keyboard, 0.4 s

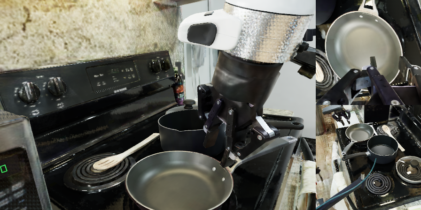R 85 171 317, -15 93 33, 41 37 -84, 40. Camera 364, -2 26 96, 100 9 0

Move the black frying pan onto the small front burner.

> a2 f4 s20 i2 q2 j1
